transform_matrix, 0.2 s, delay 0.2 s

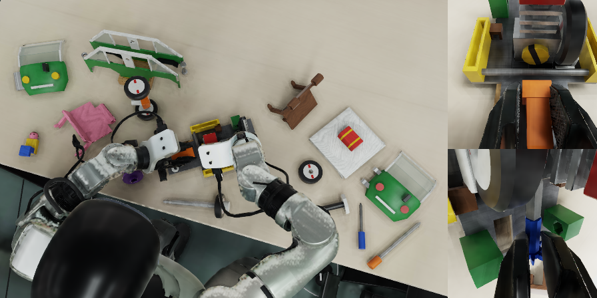R 354 -51 38, 47 23 -85, 68 53 51, 12. L 285 40 28, 53 -68 -50, -79 -61 0, 22. Camera 55 -128 928, 28 11 -95, 36 -93 0
right matrix: -0.564 0.679 0.471 0.354 0.820 0.526 0.225 -0.051 -0.095 0.513 -0.853 0.038; gripper: 0.012
left matrix: 0.303 -0.790 0.534 0.285 -0.395 -0.613 -0.684 0.040 0.867 -0.004 -0.498 0.028; gripper: 0.022

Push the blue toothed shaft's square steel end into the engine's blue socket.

right matrix: -0.579 0.675 0.458 0.351 0.811 0.531 0.243 -0.046 -0.079 0.512 -0.855 0.038; gripper: 0.000
left matrix: 0.302 -0.785 0.541 0.286 -0.396 -0.620 -0.677 0.042 0.867 -0.010 -0.498 0.028; gripper: 0.000
